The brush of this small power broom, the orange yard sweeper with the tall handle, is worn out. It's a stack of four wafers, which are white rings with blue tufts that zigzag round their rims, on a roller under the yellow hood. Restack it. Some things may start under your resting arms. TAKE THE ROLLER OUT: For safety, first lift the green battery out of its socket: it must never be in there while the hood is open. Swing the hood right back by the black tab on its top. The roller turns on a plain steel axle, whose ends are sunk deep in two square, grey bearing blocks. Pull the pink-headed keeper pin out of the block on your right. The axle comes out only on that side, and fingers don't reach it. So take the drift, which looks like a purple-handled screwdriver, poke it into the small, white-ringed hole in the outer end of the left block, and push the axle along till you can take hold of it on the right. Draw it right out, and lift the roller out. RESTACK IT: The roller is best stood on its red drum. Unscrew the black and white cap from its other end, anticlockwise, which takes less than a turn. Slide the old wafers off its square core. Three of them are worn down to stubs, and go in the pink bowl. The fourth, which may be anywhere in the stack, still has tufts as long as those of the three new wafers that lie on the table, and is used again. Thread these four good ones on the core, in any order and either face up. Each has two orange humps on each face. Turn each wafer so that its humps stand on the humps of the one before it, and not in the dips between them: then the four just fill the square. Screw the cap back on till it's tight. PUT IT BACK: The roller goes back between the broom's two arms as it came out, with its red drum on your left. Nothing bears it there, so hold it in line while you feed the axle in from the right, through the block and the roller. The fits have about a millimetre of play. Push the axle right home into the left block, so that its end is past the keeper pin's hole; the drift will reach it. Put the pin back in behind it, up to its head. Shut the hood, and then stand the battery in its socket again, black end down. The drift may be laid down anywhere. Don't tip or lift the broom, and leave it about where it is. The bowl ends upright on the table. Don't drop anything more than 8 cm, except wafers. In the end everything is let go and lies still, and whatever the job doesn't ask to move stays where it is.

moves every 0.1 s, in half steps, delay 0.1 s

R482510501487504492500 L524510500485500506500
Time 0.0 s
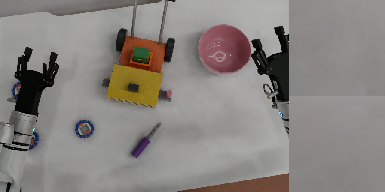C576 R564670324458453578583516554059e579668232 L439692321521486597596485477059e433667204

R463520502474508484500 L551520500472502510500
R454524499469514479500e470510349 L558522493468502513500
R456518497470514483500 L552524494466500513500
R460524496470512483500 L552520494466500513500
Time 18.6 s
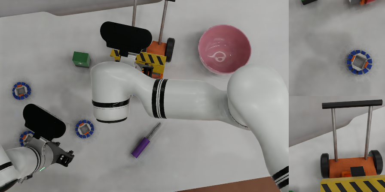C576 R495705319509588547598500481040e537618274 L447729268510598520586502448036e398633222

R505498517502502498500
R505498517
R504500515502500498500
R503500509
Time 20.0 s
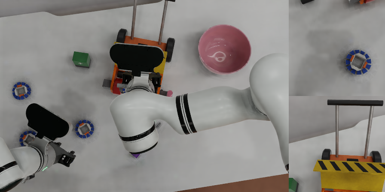C576 R499705313500584555600502497040e547618278 L450729268509598518586502448036e400634224

R530500491508478501490 L571498501496508501500
R530498489508478501490 L573500500493508503500
R528502488506478501494e558520505 L569498499493508503500
R526500490508478501500e564526502 L569498497493508503500
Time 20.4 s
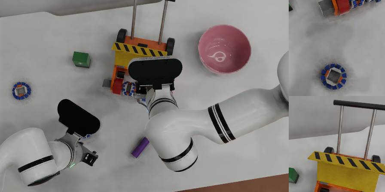C576 R504705311490580559599502514031e557618281 L464729268508599514583501445036e410638235

R532500487510478502500 L571500497493508503500
R530500489508480501500 L569498499496508501500
R530514489506480501500 L569498499495506503500
R530526489508478503500e582546479 L571498497493506503500
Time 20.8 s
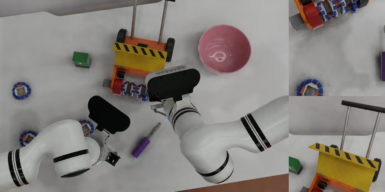C576 R509705308479576561595502530031e570622280 L477729268506599510581501441036e422641243

R530530487506480501500e586556469 L571496497494508501500
R529546486506484503500 L537498498
R524560490506482503500 L512500500
R524552492502488498500
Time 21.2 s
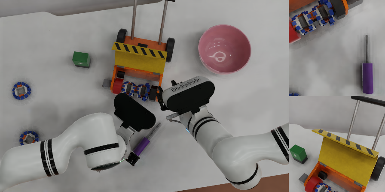C576 R514712306468572561589501545031e584630275 L488728268506600507579500439036e432641249

R519546495504490501500e552550452
R513548494504490503500e558560440
R522552491500494500500
R511536496502494500500
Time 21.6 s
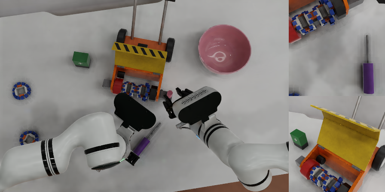C576 R518723305463571560585500553031e593639266 L488728268505600507579500438036e432641249

R507522497e522528463
R502518500500498500500e522532461
R499518506500498502500
R501516504
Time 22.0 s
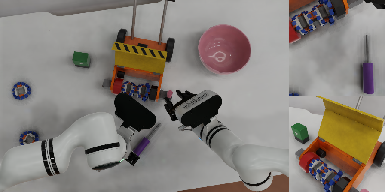C576 R518727304461570560583499556031e597644260 L488728268505600507579500438036e432641249

R497510508e506520477
R494508509e507524471
R497510508
R495508507
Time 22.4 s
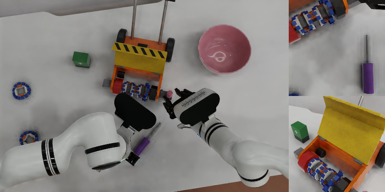C576 R517729306460570560582499557031e598647257 L488728268505600507579500438036e432641249

R494508509
R494504509e501516484
R497502504500500502469e503514480
R500504498499502504469
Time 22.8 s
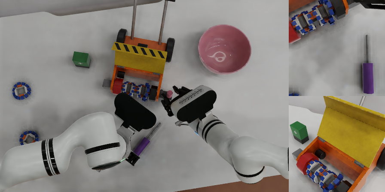C576 R516730308460570559582499557024e597649256 L488728268505600507579500438036e432641249

R502502500500502500483
R504502501500502500488
R504502501500500500488
R504502501500500500488
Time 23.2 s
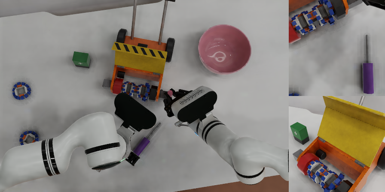C576 R516730308459569560582500557013e597650254 L488728268505600507579500438036e432641249

hold
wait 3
R502484500 L482522511507494497500
R502466500 L466544521513486494500
R504454501498500498490 L470534511509488497500
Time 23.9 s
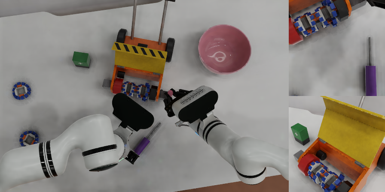C576 R516728307459569559583500556013e598648255 L486731270507599511580501441036e430642247

R506452501499500496490 L490510500
R511466496497496491490e510478512
R514484486494490487490e510476514
R529502480487490482490
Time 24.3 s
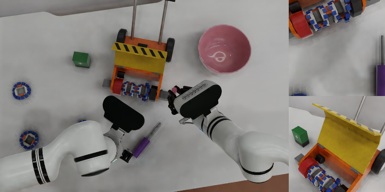C576 R519722307462573557581497558013e600642259 L484734271507599513582501443036e427644244

R538506480486486475490
R542508476484484473490
R543510472482484471490e491456531
R543510472484484471490e488464524
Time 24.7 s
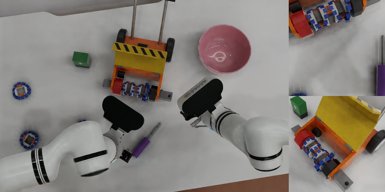C576 R528724302473585545574489566013e599632267 L484734271507599513582501443036e427644244

R543510472482486473490
R547510475482484471490
R546510477484486471490e479480519
R547512473484486471490e480494513
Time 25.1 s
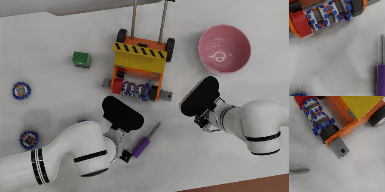C576 R539727296488594531563483576013e596624272 L484734271507599513582501443036e427644244

R543514470482486473490
R543512472482484471490
R545512473482484471490
R543512472482484471490e473520506
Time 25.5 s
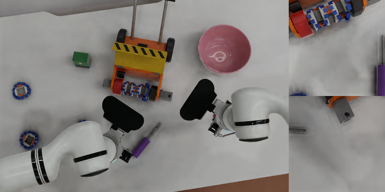C576 R550730290507598518551481584013e590623275 L484734271507599513582501443036e427644244

R545512473482486471490e476532500
R544514467482486473490
R546514469482484471490
R545514473482484471490
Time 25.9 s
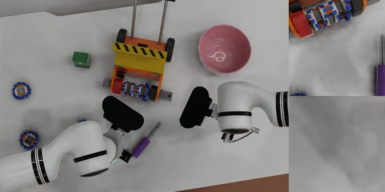C576 R560733285527596507538483591013e584627276 L484734271507599513582501443036e427644244

R545512473482484471490e465542492
R545512473482484471490e468550487
R544514469482486471490
R545514473482486471490
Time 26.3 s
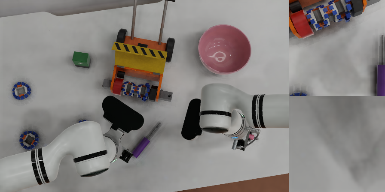C576 R571736279547588499524488596013e577634275 L484734271507599513582501443036e427644244

R545512473482484471490
R525508484490490484490e485540477
R516508486492492489490e492542474
R525510486490492484490
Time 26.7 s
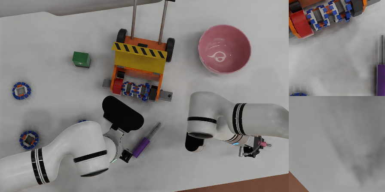C576 R579738275561579495515495599013e570641272 L484734271507599513582501443036e427644244

R514508486492494489490
R509512493495494493490
R507516495495494493490e490530476
R505518495497496495490e490534472
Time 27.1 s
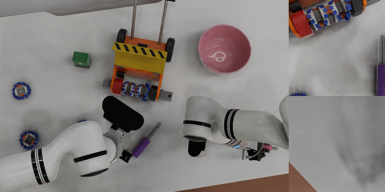C576 R583740273568573494511499599013e567646269 L484734271507599513582501443036e427644244

R503514492498498498490
R500512498
R496514501
R494514501
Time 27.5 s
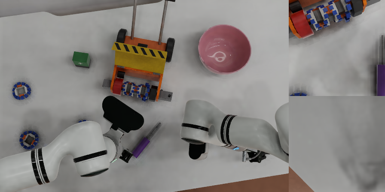C576 R584743272569572493510500599013e566650266 L484734271507599513582501443036e427644244

R494514501
R496512501e494516485
R496506501500498500514e498514488
R496502497500500500512
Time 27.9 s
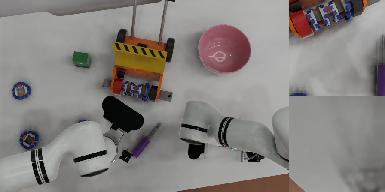C576 R584745272569572494510499600014e565652264 L484734271507599513582501443036e427644244

R494502501498498500509
R496500501
R492500501
R496500501
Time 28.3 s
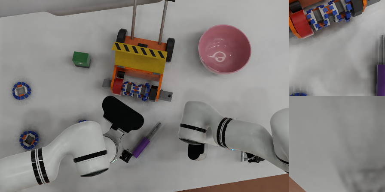C576 R584745272570572493509500600023e565652263 L484734271507599513582501443036e427644244

hold
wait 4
R492490501 L526514502498504502500
R484478501 L554528503493506503500
R481472503 L573532500491508503500
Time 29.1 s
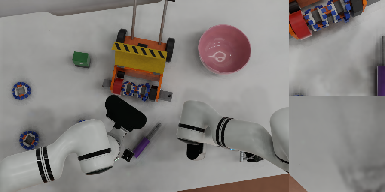C576 R583743272570572494509500600023e565652264 L486736271506599512582502442036e430645245

R489480502 L551520498494506501500
R510476504 L533516499
R527466506 L524522504498502502500
R539466506 L520522503e531492511
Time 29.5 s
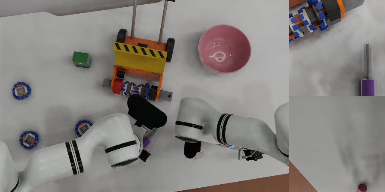C576 R582738273569572494508500600024e566650266 L495741271505600508580501440036e441646248

R536476504 L512516500e517490511
R530482501 L504510503
R524484502 L502510502
R520488499 L504508501
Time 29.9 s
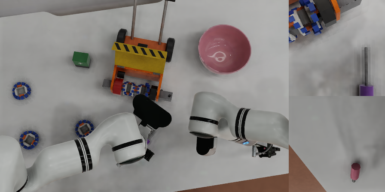C576 R588733275570572494508500600024e574647268 L497744272505600508580501439036e444645249

R516490499 L504506501
R514492498 L502506500e507488509
R514492500 L502506500e506486511
R514492498 L499504504
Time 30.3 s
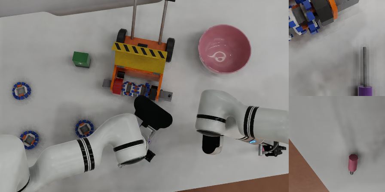C576 R591731275569572494509500600024e577645269 L497745271505600507579500439036e445645249

R512492498 L499504504
R511494498
R506498499 L502502498498502500465
R503500496 L502500498498502500465
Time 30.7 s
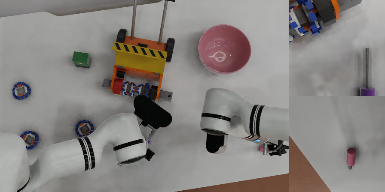C576 R593730276570572494509500600024e579644269 L497746272505600507579500439029e446644250

L504500501500500500478
L502500500500500500481
L500500500500500500481
L500500500500500500481
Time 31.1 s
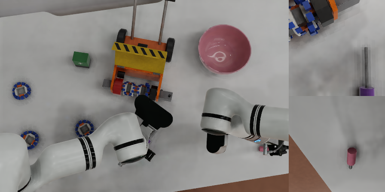C576 R593730275570572494509500600024e580644269 L497746272505600507579500439020e446644250

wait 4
L496478497
L491458492500502500490
L477454482504510501490
L460458469506516503490
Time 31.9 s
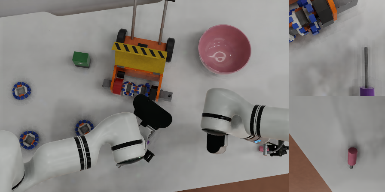C576 R594730275569572494509500600024e580644269 L496741270505600507578500438020e442642251

L442468470506520503490
L434474479508522503490
L430476485507520505490
L431484499506522503490
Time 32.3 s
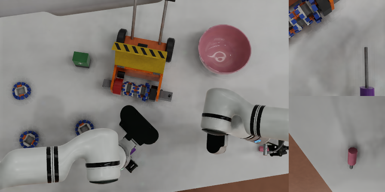C576 R594730275569572493509500600024e580644269 L486734265505599511568505427020e430638250

L427492515508522503490
L424494520508520503490
L456496511504512501490
L457500517504510501490
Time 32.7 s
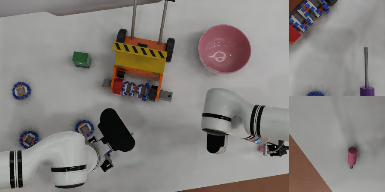C576 R594730275569572493509500600024e580644269 L472732268505599515555510417020e418632247

L448500524506520501490e457486475
L428500533507518505490e452484468
L454502523504508503490
L461500526504510501490
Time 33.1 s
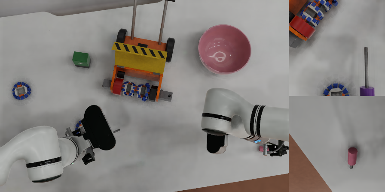C576 R594730275569572493509500600024e580644269 L462732273505598519544515411020e411628243

L456500537506518501490
L436502546508518503490
L459502528504510503490
L464500533504510503490e488498488
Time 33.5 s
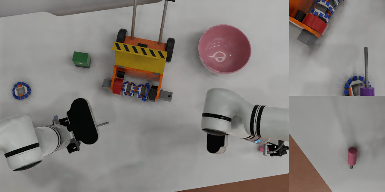C576 R594730275569572493509500600024e580644269 L453732280507597522532519407020e407624241

L466500547506520501490e489498490
L452500557506516501490
L468500533504508501490
L475500541504508501490
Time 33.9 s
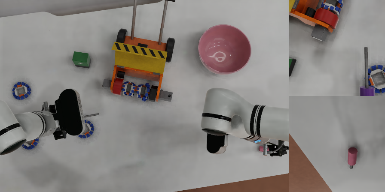C576 R594730275569572493509500600024e580644269 L446732289508597525519523405020e405623240

L475504555506520503490
L470502570508518503490e511512508
L488502539504510501490e508514501
L498508538504510499490
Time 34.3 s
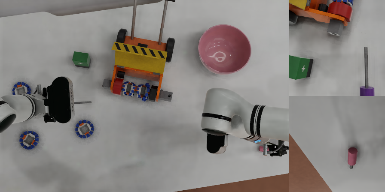C576 R594730275569572493509500600024e580644269 L441732300510596528506527404020e407623242

L499516555506520501490
L501512567506518501490
L508506540502508498490
L516508527502504498490
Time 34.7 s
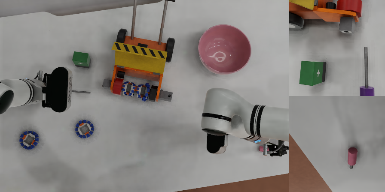C576 R594730275569572493509500600024e580644269 L440734311512595530493531405020e412627244

L518514527504510501490
L522512528504510501490
L519510523502506500490
L515506519502506498490
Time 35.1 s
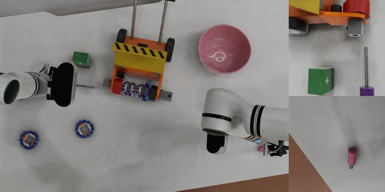C576 R594730275570572493509500600024e580644269 L442736316513594531487533406020e417630247

L512506514
L508506511500502500490
L510506512500504500490
L512504512502504500490
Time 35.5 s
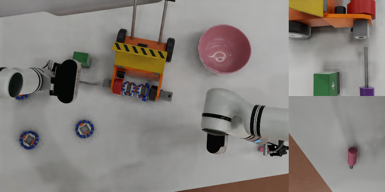C576 R594730275570572493509500600024e580644269 L444737319514594532484534407020e421632248

L511506510502504500490
L507504507
L504500503
hold
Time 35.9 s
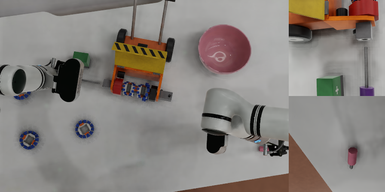C576 R594730275570572493509500600024e580644269 L445738321515594532482535408020e423634249

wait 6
L508502499
L514502498
L519502497
L519500497
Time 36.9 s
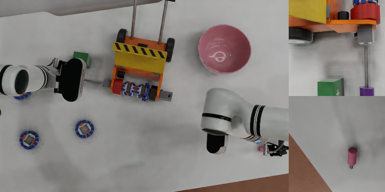C576 R594730275570572493509500600024e580644269 L447738321515594532482535408020e423633249

L512500498
L512500498
L512502498
L512500498
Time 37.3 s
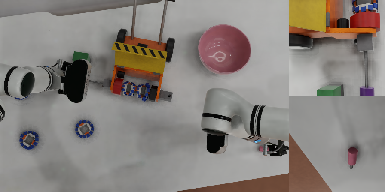C576 R594730275570572493509500600024e580644269 L450738320515594532482534408020e424633250

L506500499
hold
hold
hold
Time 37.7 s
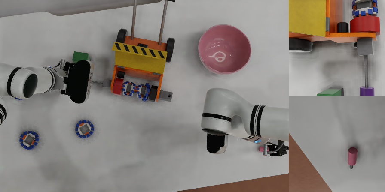C576 R594730275570572493509500600024e580644269 L451738320515594532482535408020e424633250

L514502498
L527502494
L535500494
L525500496
L519500497
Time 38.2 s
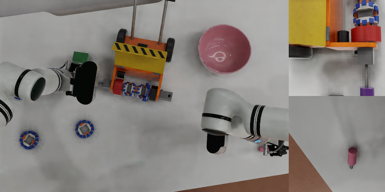C576 R594730275570572493509500600024e580644269 L455738319514594532482535408020e425632251

L525502494
L529500495
L535500494
L540502492
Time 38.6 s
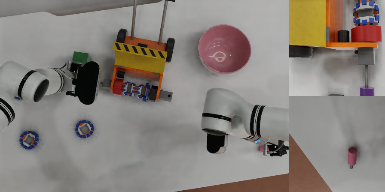C576 R594730275570572493509500600024e580644269 L455738319512594533482534408020e425632251

L544502491
L544502491499502494490
L533500493
L514500498
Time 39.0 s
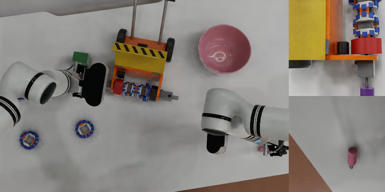C576 R594730275570572493509500600024e580644269 L459738318514594532482534408020e426632252

L506500499
L506500499
L506500499
L506500499
L506500499
L506500499
hold
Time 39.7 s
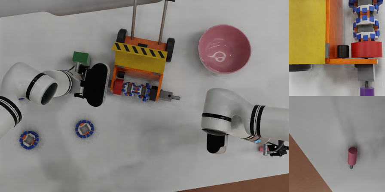C576 R594730275570572493509500600024e580644269 L460738318515594532482534408020e427632252

hold
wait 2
R482502525502502511500 L483500503
R464502549505502521500 L467500507
R455502564506502525500 L452500509
